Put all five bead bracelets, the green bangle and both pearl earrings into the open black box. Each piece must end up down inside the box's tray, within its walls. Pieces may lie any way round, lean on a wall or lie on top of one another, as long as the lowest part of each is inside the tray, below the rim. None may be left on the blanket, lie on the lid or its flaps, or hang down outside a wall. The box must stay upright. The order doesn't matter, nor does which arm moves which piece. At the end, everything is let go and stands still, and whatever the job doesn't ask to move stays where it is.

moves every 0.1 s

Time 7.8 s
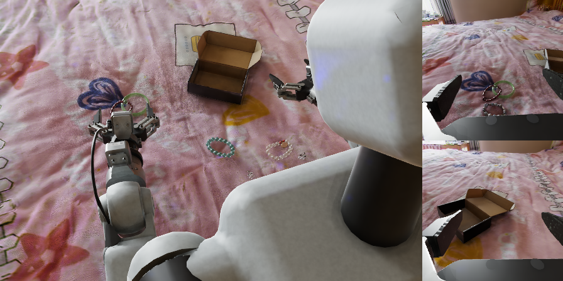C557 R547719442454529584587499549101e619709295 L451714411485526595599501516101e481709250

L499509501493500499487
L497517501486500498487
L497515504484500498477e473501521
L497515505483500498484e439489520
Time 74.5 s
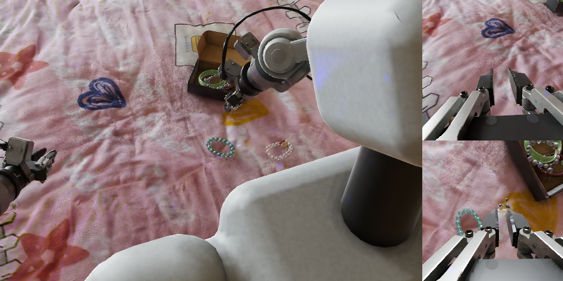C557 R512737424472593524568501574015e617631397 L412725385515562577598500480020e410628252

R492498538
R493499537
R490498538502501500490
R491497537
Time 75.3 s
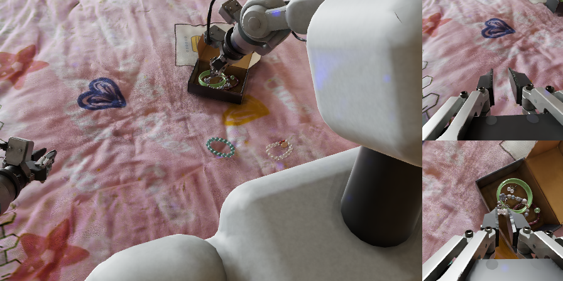C557 R503736450470592527568500574015e603626400 L412725385515562577598500480020e410628252

R491503537501501501490
R492503535e474495502
R497513525e475498501
R498519518
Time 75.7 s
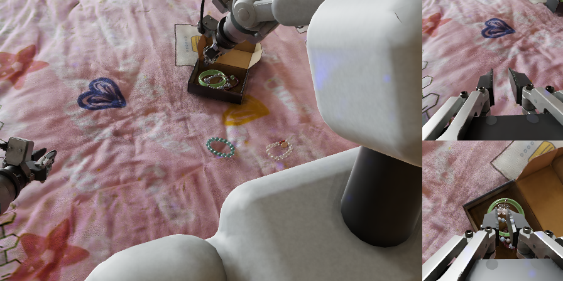C557 R499739460469591527568501573015e594626400 L412725385515562577598500480020e410628252

R500521511
R500519505
R500515503
R501514501e491500500
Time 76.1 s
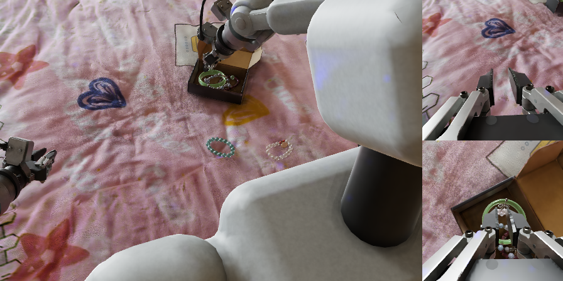C557 R499747462469591527568501573015e590630400 L412725385515562577598500480020e410628252

R501511501e491497500
R501507503
R501504503
R500505501
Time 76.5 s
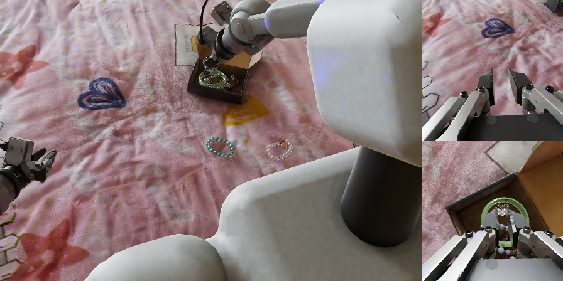C557 R499749462470591528568500573015e588630400 L412725385515562577598500480020e410628252

R500507501
R500508501
R500506501
R500503501501500500514e495496500
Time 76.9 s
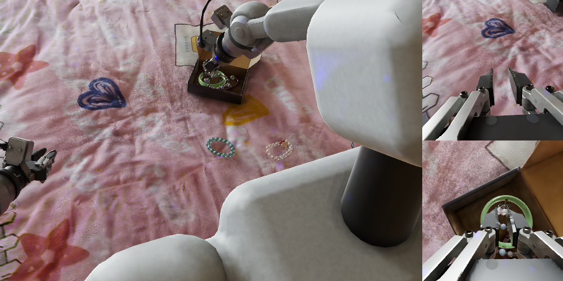C557 R499752461470591528568501573015e587631400 L412725385515562577598500480020e410628252

R500500502501500500512e495494500
R501498502501499500509
R499498502
hold
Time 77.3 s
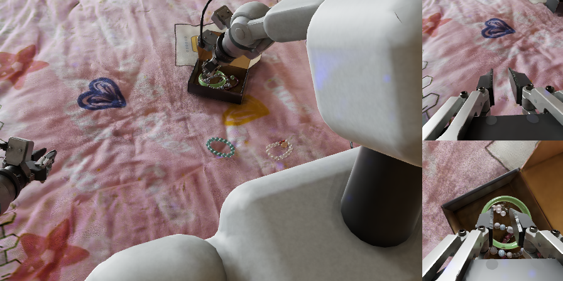C557 R499752462469591528568500573024e587630400 L412725385515562577598500480020e410628252

hold
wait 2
R501488502
R501477502
R503463496
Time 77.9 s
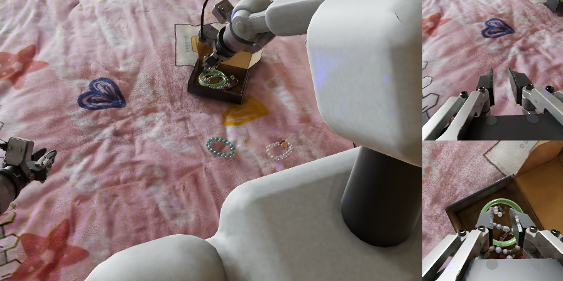C557 R500746462470591529568500573024e589626400 L412725385515562577598500480020e410628252

R504457487
R505472474498499500500
R506491464497498500500
R508503460497497499500
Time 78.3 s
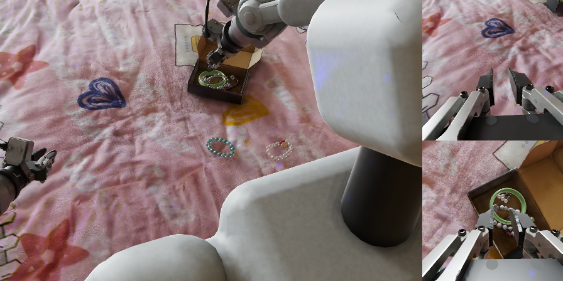C557 R502737455470591527568501573024e595619400 L412725385515562577598500480020e410628252

R508503462498498499500
R508503462498498500500e511488498
R508503462497498500500e510489498
R510503463497498499500
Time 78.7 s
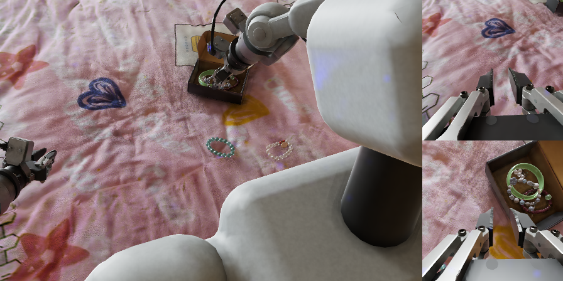C557 R506738440470592524566503575024e601615399 L412725385515562577598500480020e410628252

R509503462498498499500
R509504462498498499500
R509504462497498500500
R509503462497498500500
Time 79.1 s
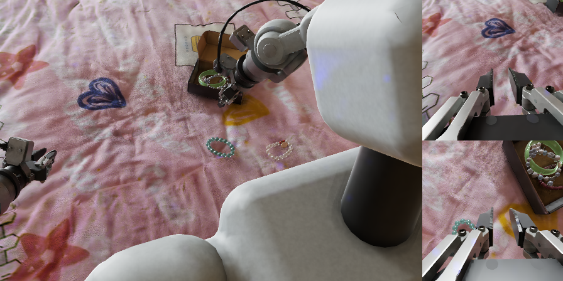C557 R509739428470593521565504576024e605614398 L412725385515562577598500480020e410628252

R509503463498498499500
R508509463498498499500
R508514465497498500500
R508516468497499499500e508514501
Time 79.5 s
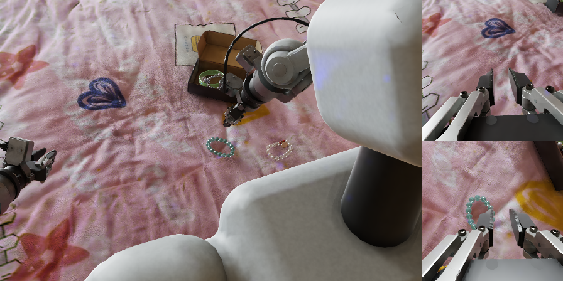C557 R513743413470594518563506577024e608615398 L412725385515562577598500480020e410628252

R504519480e503518502
R497519489
R497518496
R498515499
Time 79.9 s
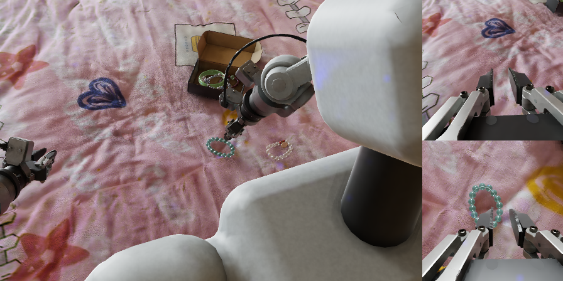C557 R513749409471594517563506577024e607620399 L412725385515562577598500480020e410628252

R499513499
R500509499
R500507500
R500507500
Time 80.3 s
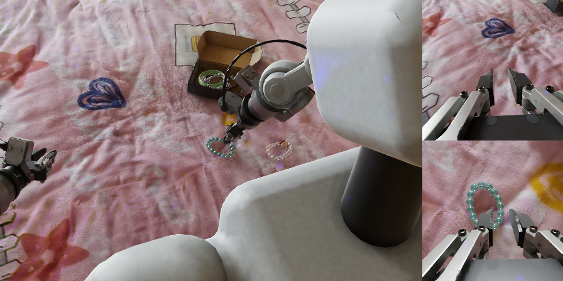C557 R513753409471594517563506577024e605623399 L412725385515562577598500480020e410628252

R500508500
R499509500
R499509500
R500505500e502507500
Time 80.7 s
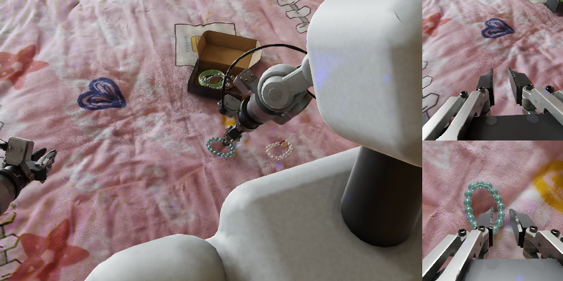C557 R512756409471594517563506577024e604625400 L412725385515562577598500480020e410628252

R501502500e504505500
hold
hold
hold
R500500500500500500492
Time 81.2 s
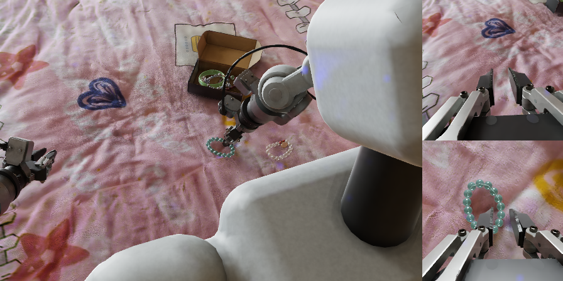C557 R512756409471594516563506577024e605626399 L412725385515562577598500480020e410628252

R500500500500500500492
R500500500500500500486
R500500500500500500488
R500500500500500500490
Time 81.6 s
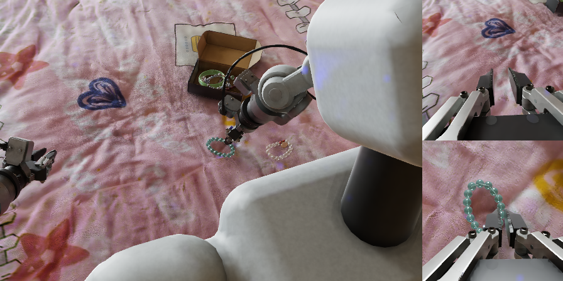C557 R512756409471594516563506577010e605626399 L412725385515562577598500480020e410628252

R500500500500500500492
R500500500500500500495
R500500500500500500495
R500493500
R500486500
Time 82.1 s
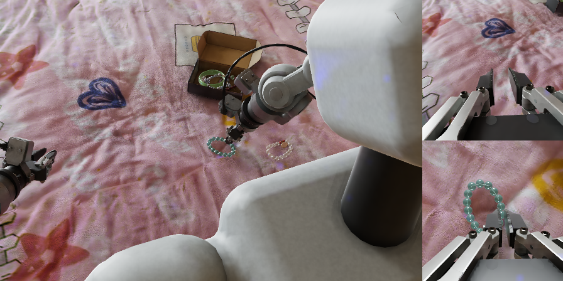C557 R513755409471594517563506577010e606625399 L412725385515562577598500480020e410628252

R498472503
R497463505
R496461509
R496465510e513485496
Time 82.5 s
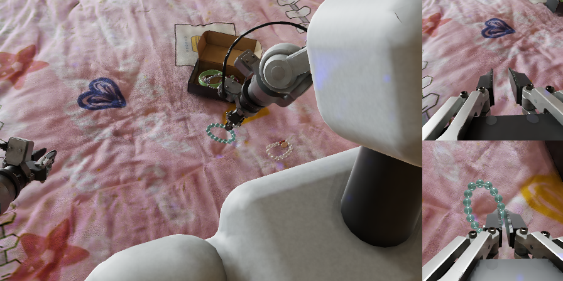C557 R512742412471594516563506577010e609618398 L412725385515562577598500480020e410628252

R498480506e509494497
R498492502
R500500497
R500500498
R500500498
R500500498
hold
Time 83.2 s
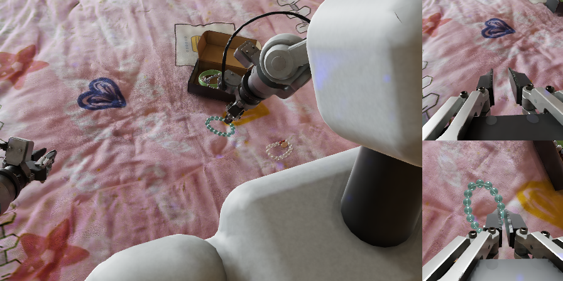C557 R512739413471594517563506577010e611617398 L412725385515562577598500480020e410628252

hold
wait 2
R501499511501500501492
R502498523
R505498536503500500492
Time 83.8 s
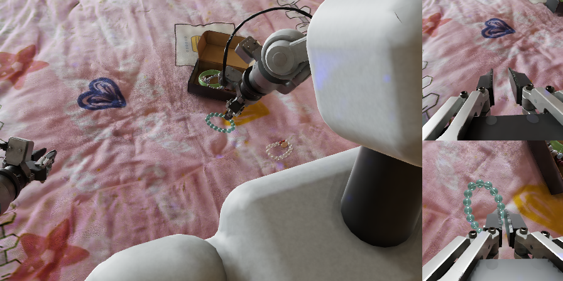C557 R512738418469594517562506578009e612617397 L412725385515562577598500480020e410628252

R505497541504501500492
R506498537503501500492
R506498538503501500492
R506497540503501500492e494494501
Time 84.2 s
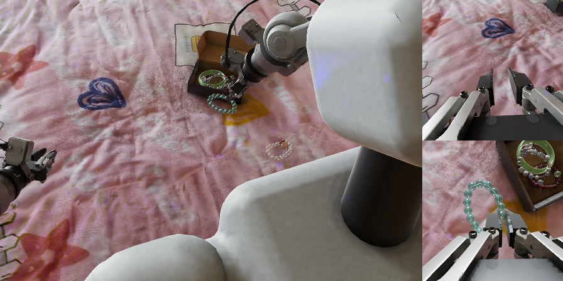C557 R514737432469593520563504578009e612616397 L412725385515562577598500480020e410628252

R505497539503501500492e492493501
R505497539504500500492
R506498540503500500492
R506498538503501500492
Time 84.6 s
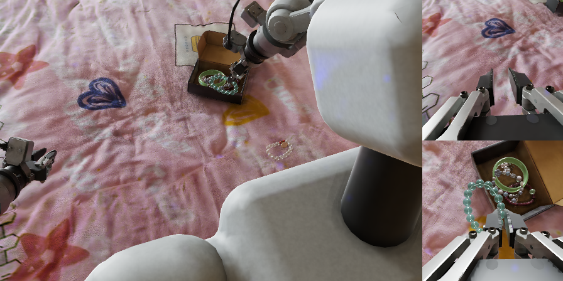C557 R515736446468592524562502578009e609615398 L412725385515562577598500480020e410628252

R505506536503501500492
R504513530e485505503
R505515525501501500492e484504503
R504515516
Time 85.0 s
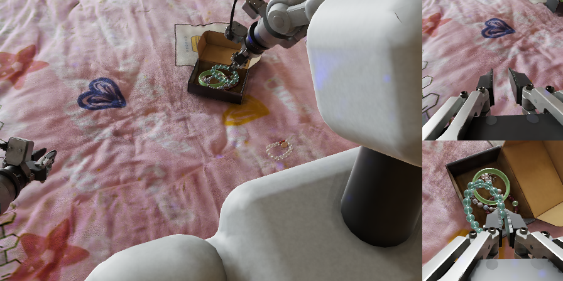C557 R516740456467591526563501578009e605617399 L412725385515562577598500480020e410628252

R502516506
R500516500
R499513501
R500510502
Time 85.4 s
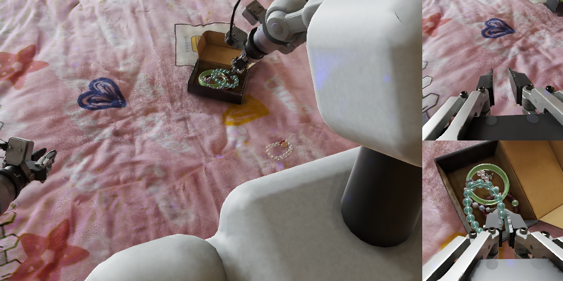C557 R516745457468591526563500578009e603620399 L412725385515562577598500480020e410628252

R500507501e493499501
R500506501e492498501
R500506501
R501507502
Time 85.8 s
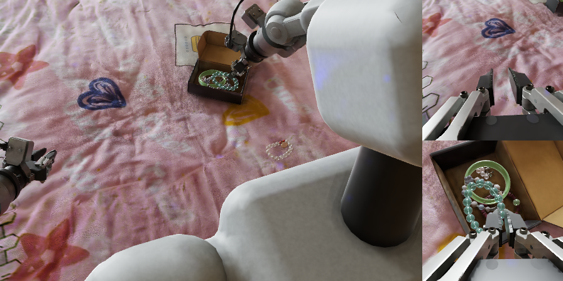C557 R516748457468591526563500578009e601620400 L412725385515562577598500480020e410628252

R500507501
R500504501501500500514
R499500501501500500513
R500500500500500500510
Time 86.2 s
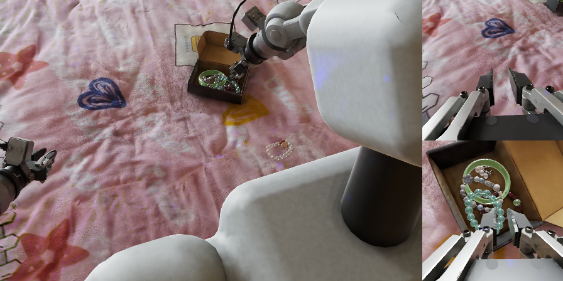C557 R516749457468591526563500578019e600621400 L412725385515562577598500480020e410628252

hold
hold
hold
hold
R501488502
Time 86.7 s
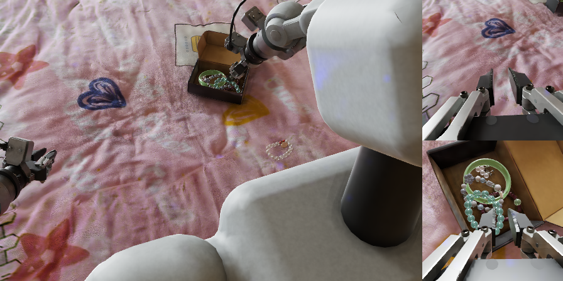C557 R516748457468591526563500578020e601620400 L412725385515562577598500480020e410628252

R501476503
R505466494501496500500
R509465483500492500500
R514481471499488499500
